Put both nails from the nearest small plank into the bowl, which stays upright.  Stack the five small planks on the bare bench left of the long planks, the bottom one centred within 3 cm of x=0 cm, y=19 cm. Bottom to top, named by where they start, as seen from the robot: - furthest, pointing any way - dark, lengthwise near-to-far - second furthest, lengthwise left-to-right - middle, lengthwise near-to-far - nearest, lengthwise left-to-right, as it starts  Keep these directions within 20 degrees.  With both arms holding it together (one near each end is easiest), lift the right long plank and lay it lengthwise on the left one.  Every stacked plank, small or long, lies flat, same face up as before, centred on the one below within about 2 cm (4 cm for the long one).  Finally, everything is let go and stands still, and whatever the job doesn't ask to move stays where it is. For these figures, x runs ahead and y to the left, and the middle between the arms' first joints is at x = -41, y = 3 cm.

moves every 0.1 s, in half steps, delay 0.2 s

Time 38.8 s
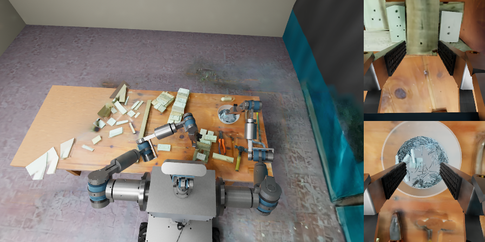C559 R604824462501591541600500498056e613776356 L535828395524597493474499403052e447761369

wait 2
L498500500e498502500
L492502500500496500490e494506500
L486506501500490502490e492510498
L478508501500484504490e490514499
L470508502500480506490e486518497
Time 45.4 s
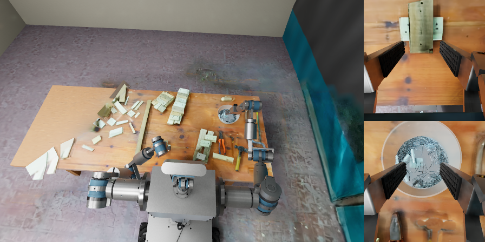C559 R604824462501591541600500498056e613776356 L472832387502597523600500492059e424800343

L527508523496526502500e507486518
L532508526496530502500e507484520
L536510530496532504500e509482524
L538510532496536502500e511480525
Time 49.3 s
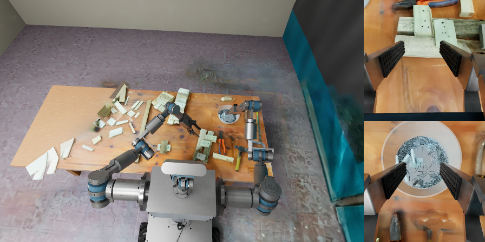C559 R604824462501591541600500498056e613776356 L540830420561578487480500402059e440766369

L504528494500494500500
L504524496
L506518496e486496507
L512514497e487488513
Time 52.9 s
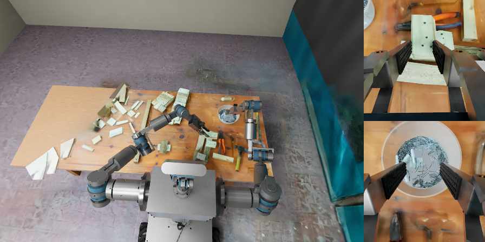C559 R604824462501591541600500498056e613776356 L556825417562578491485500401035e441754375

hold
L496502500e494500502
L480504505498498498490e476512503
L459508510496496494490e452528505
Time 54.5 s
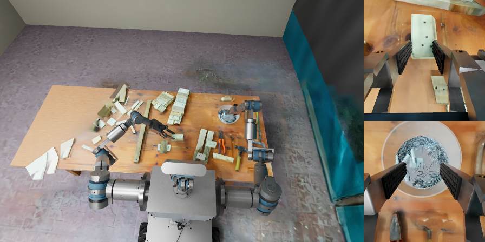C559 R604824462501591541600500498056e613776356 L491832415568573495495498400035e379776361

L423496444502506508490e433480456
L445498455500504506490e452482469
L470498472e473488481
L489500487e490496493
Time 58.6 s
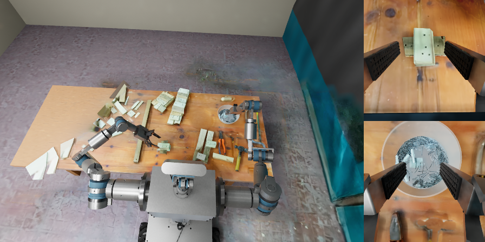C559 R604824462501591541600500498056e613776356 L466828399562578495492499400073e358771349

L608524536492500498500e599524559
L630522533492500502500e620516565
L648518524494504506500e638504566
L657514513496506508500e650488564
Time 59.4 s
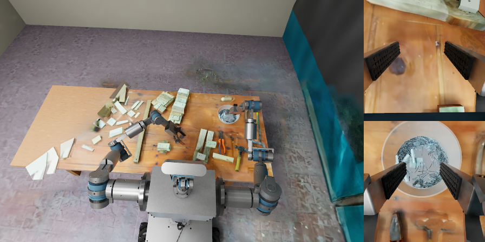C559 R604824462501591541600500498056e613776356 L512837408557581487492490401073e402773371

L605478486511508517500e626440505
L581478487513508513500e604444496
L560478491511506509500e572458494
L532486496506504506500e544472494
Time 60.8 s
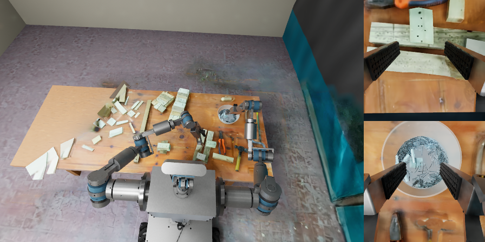C559 R604824462501591541600500498056e613776356 L550832404544589493484500401073e443757373

L530508494497498490500
L528508496499500490500
L520504499
L506514500
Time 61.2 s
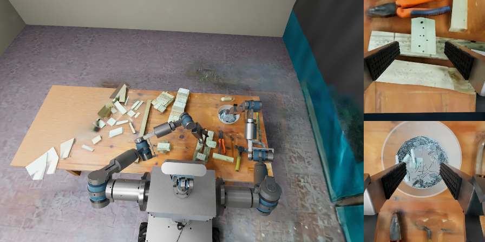C559 R604824462501591541600500498056e613776356 L556834404551586492485500401073e444762370

L502524500
L500528500
L500520498
L500514498
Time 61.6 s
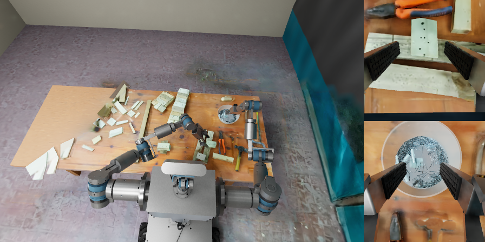C559 R604824462501591541600500498056e613776356 L557836405552585492485500401073e445763369

L500506500500500500460
L500502500500500500460
L502500500500500500460
L500500500500500500460
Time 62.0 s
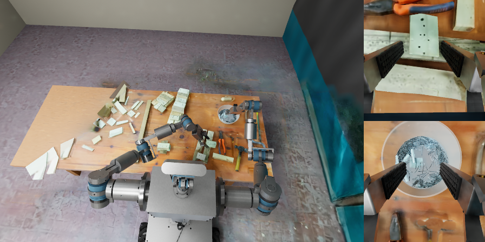C559 R604824462501591541600500498056e613776356 L557839404552585492485500401057e445764369

L500500500500500500460
L500500500500500500460
L500488500
L500476500
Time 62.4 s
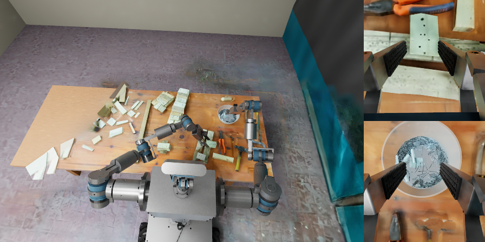C559 R604824462501591541600500498056e613776356 L557839404552585492485500401053e445764369

L500446500
L500420502
L500448502
L500486502
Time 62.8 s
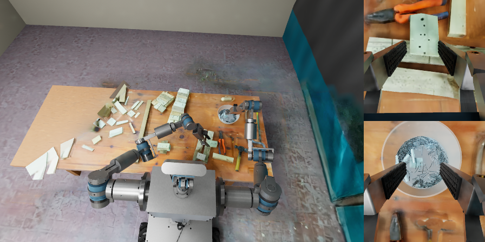C559 R604824462501591541600500498056e613776356 L558832403552585491485499401053e445762370

hold
hold
hold
hold
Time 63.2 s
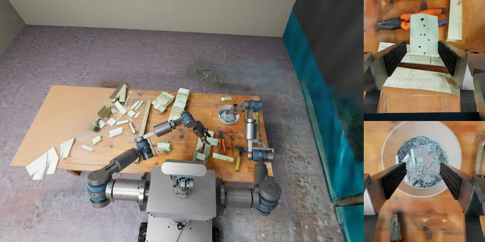C559 R604824462501591541600500498056e613776356 L558827404553585492485500401053e445760371

L498502498e498502500
L490504497498496504490e498506498
L481508491498494508490e498510496
L475512487499492510490e494516496
L467516486497488512490e492520494
L457518486499486516490e492524492
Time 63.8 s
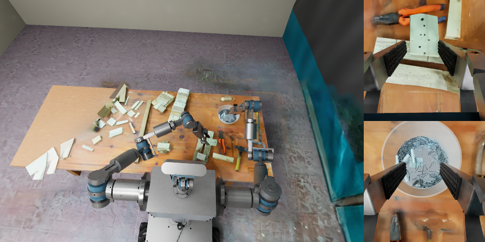C559 R604824462501591541600500498056e613776356 L556828403550587493488498401053e445761370

L449518487499482518490e489528491
L443516489501476518490e487532489
L437514491503472518490e485536487
L432510494503470518490e485536485
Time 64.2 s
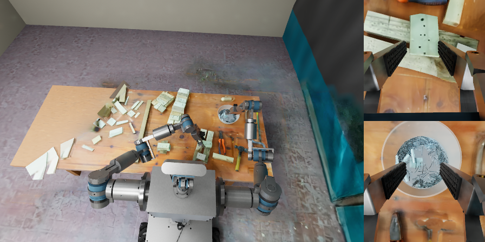C559 R604824462501591541600500498056e613776356 L546831400540592497502496400053e443766369

L428504498505466516490e487538483
L426498500507460514490e485540479
L422492502509456512490e485538479
L420486502511452509490e485538477
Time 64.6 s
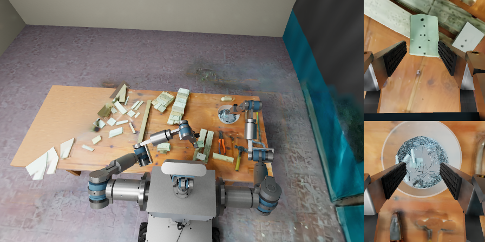C559 R604824462501591541600500498056e613776356 L531832399527596509528501404053e440773365

L416482503510448505490e485538475
L416478501510448503490e485538475
L414474499512446499490e487536475
L414472495512444495490e484534473
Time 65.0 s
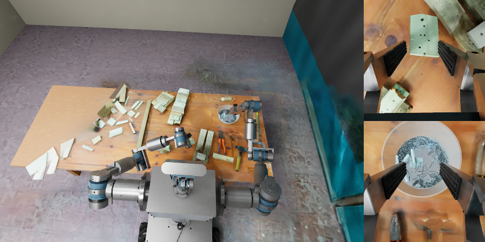C559 R604824462501591541600500498056e613776356 L514828400516596524562509422053e437781361

L413474491510444493490e486532473
L415474487508446494490e489528475
L419478485508448492490e489526475
L423480482507450490490e487526477
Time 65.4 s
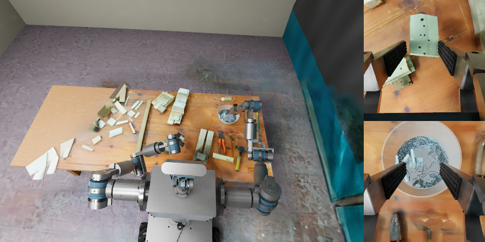C559 R604824462501591541600500498056e613776356 L496822399506593535589511456053e434788355

L429482480505454490490e489522477
L437486480503460490490e491518480
L445490481504466492490e491516482
L455494484502472494490e493512486
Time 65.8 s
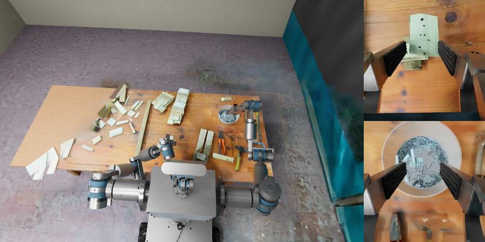C559 R604824462501591541600500498056e613776356 L480818395499591541600505491053e432793350

L469496488502480494490e495510490
L482498493502490496490e498506492
L492500496e500502498
hold
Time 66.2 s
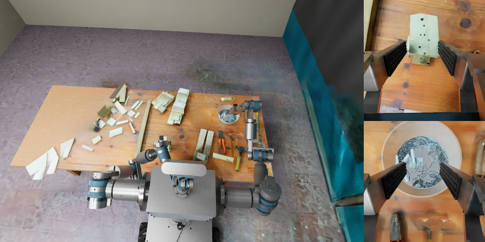C559 R604824462501591541600500498056e613776356 L472817392496591542600500510053e430796348

hold
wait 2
L500512500496500500490
L502524500494500500490
L502528500494500500490
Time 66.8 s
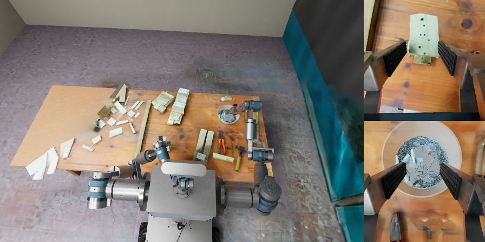C559 R604824462501591541600500498056e613776356 L471817392496591541599500510053e430796347

L500528500494500500490
L500528500494500498490
L500528498494500498490e499512480
L500530498492500500490e501512480
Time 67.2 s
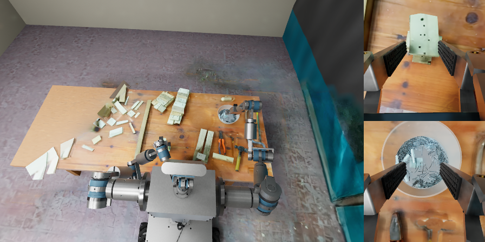C559 R604824462501591541600500498056e613776356 L471822392496592538599500510053e428797346

L502530500492500498490
L502528500494500498490
L500528498494500500490
L500516500
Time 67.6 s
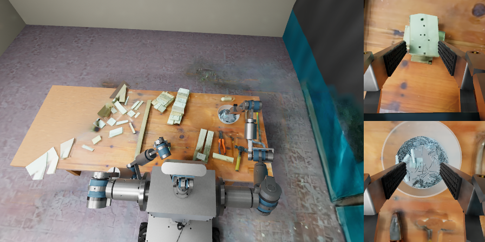C559 R604824462501591541600500498056e613776356 L471828392497594533599500510053e427800343

L500508500
L500506500
L500508500
L500508500
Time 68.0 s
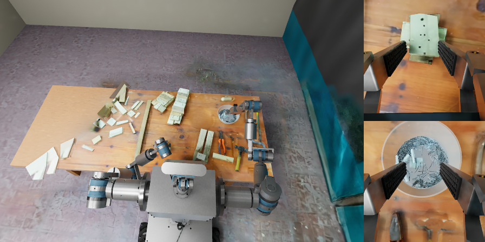C559 R604824462501591541600500498056e613776356 L471832392497595530599500510053e426801341

L500506500500500500516
L500502500500500500516e506504492
L500500500500500500515
L500500500500500500505
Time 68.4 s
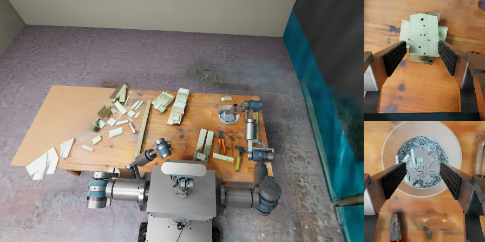C559 R604824462501591541600500498056e613776356 L471833392496595530599501510058e426801341

hold
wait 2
L500488500
L500476500
L500452500500500500507
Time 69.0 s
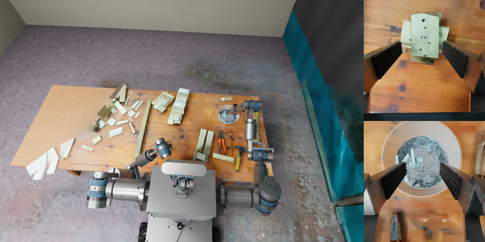C559 R604824462501591541600500498056e613776356 L471833392496595530599501510067e427801341

L502430500500500498507
L502454502500500498505
L502488502
hold
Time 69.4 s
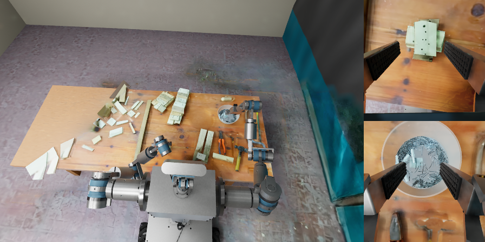C559 R604824462501591541600500498056e613776356 L471823392497595530599500510073e431798344

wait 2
L504500500500504500500e500500500
L514500503500512502500e502496504
L528502506500520504500e505492510
L542502508498530504500e507488514
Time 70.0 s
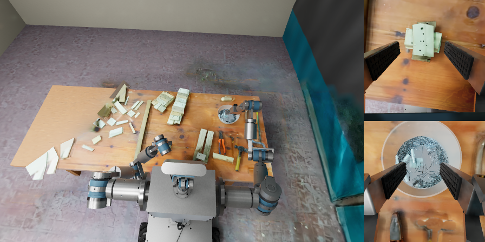C559 R604824462501591541600500498056e613776356 L472822392497595530600500508073e433797345

L557502509498540506500e509484518
L569504508498548506500e511480521
L574506504498554506500e511478523
L578508500496558506500e511474525
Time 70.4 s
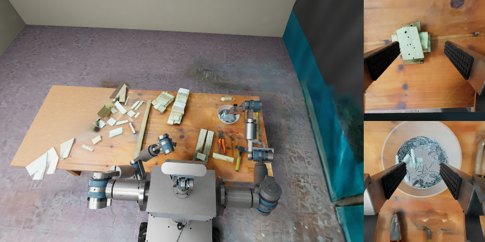C559 R604824462501591541600500498056e613776356 L481824393501596529598505482073e434794348

L584510497496562508500e516470527
L586510493496564506500e516468529
L585512485494566504500e516466529
L581514481494566504500e516464527
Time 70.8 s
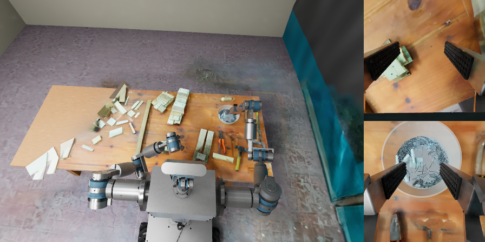C559 R604824462501591541600500498056e613776356 L498826393508597524580508440073e436789353

L577512478494564504500e518464527
L573512476494562502500e518462527
L569512474494558500500e515462525
L563510472494554498500e515464521
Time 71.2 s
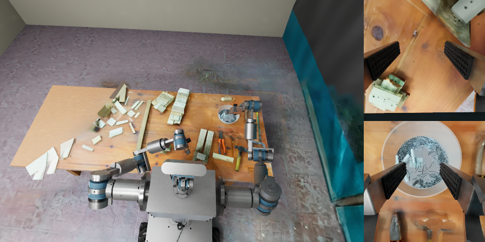C559 R604824462501591541600500498056e613776356 L515829388515598514540507409073e439782359

L557508473494550498500e515466519
L551506475494544496500e515466517
L545504477494538494500e511470515
L539502482496534494500e511472513
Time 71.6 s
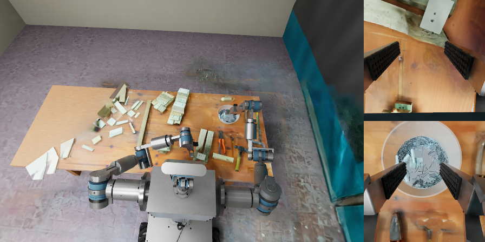C559 R604824462501591541600500498056e613776356 L528832383519598502501502400073e443775364

L531502486498528496500e511474511
L525500489498522496500e509480510
L518500491498516496500e506486506
L510500495498508498500e502492504
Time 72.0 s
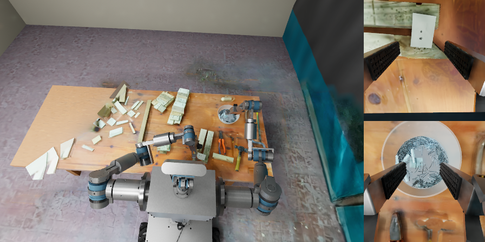C559 R604824462501591541600500498056e613776356 L535832379522597494477500403073e444769366

L504500498e502496502
L502498500
hold
hold
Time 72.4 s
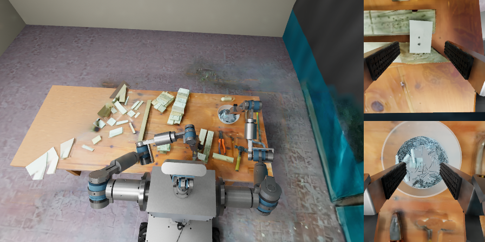C559 R604824462501591541600500498056e613776356 L537832378523597492472499404073e445768367

hold
L502512500500502498493
L504524502500504496493
L506528504500506496495
L504528502500506496500e505528480
L504524502498504498500e507530476
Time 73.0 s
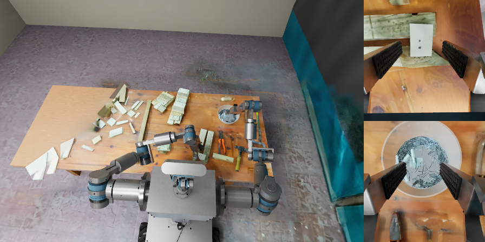C559 R604824462501591541600500498056e613776356 L539834378525596491469500405066e445769366

L502520498
L502512498
L500506500500500498460
L500502500502500500460
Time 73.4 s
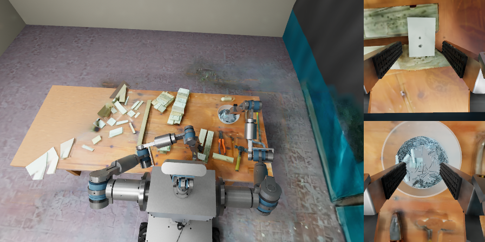C559 R604824462501591541600500498056e613776356 L539840378525596490467499406066e445773364

L500500500500500500460
L500500500500500500460
L500500500500500500460
L500500500500500500460
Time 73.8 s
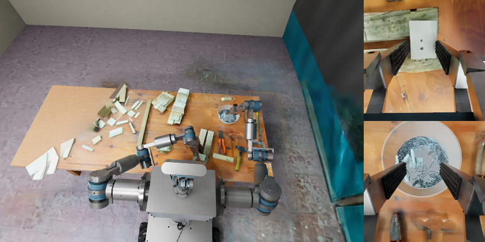C559 R604824462501591541600500498056e613776356 L540839378527596490466500406044e445773363

L500488500
L500476500
L500446500e514486501
L500420502e517472509
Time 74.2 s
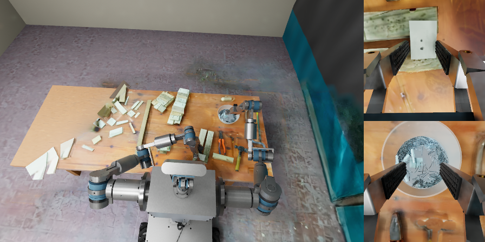C559 R604824462501591541600500498056e613776356 L539839378526596490466500406044e445773363

L502448500
L502484500
hold
hold
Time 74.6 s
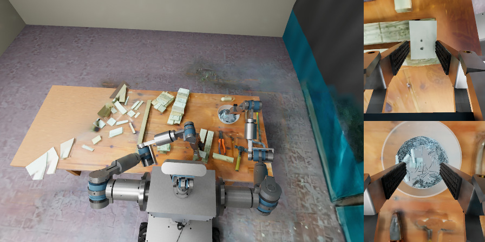C559 R604824462501591541600500498056e613776356 L539827379527596491467500406044e447769365

hold
L486502505e488506503
L449506521496494498490e456522506
L400510540492486498490e418538511
L357510552492482498490e384546509
L323506560494480498490e360548500
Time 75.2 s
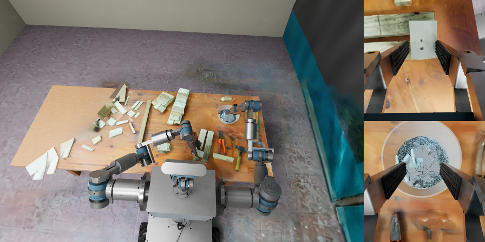C559 R604824462501591541600500498056e613776356 L532828381528596489469498405044e440772366

L303500559498478500490e349542490
L298492549504478502490e353530482
L314488536506482504490e368518475
L351486524506486506490e399506478
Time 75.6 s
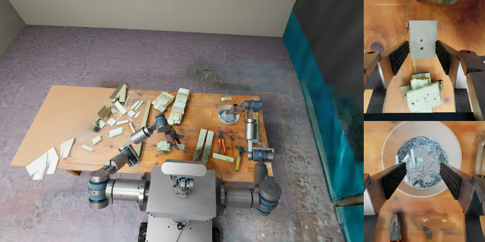C559 R604824462501591541600500498056e613776356 L500828392530595490482496402044e416780366

L411490513504492504490e439500485
L466496504e476500493
L492500500
hold
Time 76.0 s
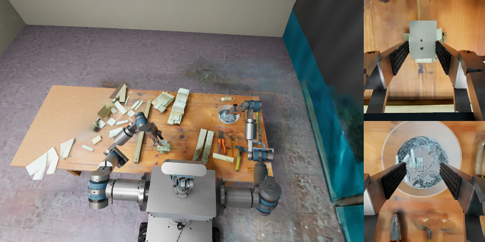C559 R604824462501591541600500498056e613776356 L469825398528596498493500400044e394782362

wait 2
L502512498500498500490
L502524498500496500490
L502528498500494500490
L502528498500494500490
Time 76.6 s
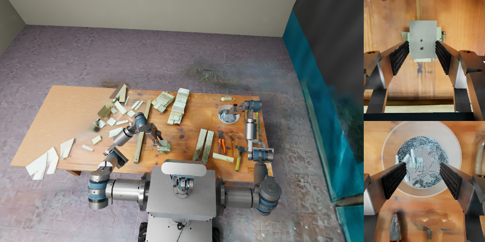C559 R604824462501591541600500498056e613776356 L469827398528596498493499400044e394783361

L500520498
L500512498
L500508500
L500508500
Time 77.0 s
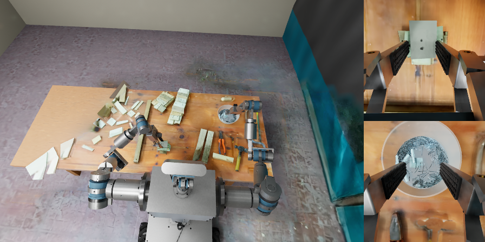C559 R604824462501591541600500498056e613776356 L469831397528596498496499400044e393786358

L500508500
L500504500500498500517
L500502500500498500517
L500500500500500500516
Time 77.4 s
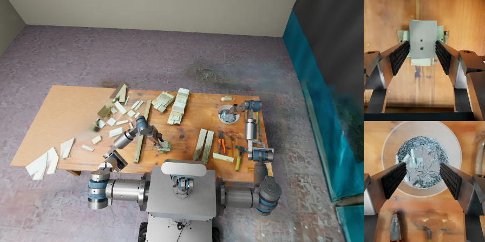C559 R604824462501591541600500498056e613776356 L469833397528596498496499400045e393787357

L500500500500500500505
hold
hold
hold
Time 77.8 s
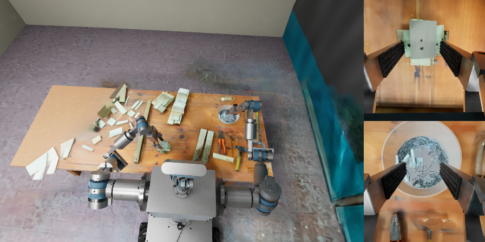C559 R604824462501591541600500498056e613776356 L469833397528596499497499400059e393787358

L500488502
L500476500
L500452500
L500432500
L502454502
L502486502
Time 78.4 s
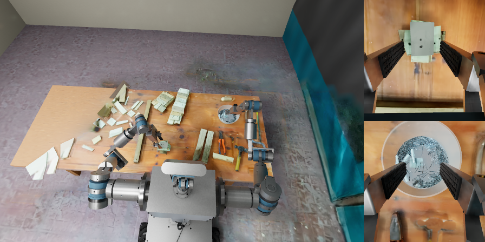C559 R604824462501591541600500498056e613776356 L468827397527596498497499400060e394784360

hold
hold
R496502496e500504496
R485508483500502498500e496512492
R468514464498504496500e489522487
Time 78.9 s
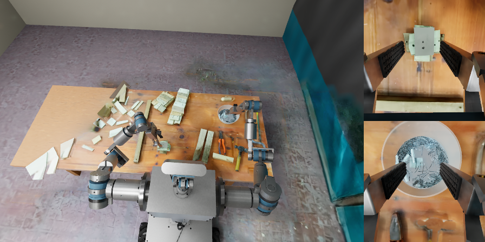C559 R604824462501591541600500499056e613776356 L469822398528596499497500400060e395782362

R453522445496506494500e483530481
R440526425494508492500e479538475
R427530408496508492500e474544467
R416530393498508492500e474550459
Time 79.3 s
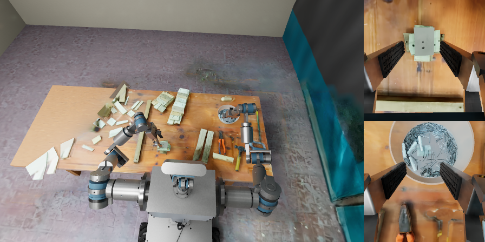C559 R596828452505592539600497494056e611781352 L469822398528596499497500400060e395782362

R409530379498510492500e471548456
R406526367500510494500e469548452
R406524355502508498500e469548446
R411518351502508500500e471546444
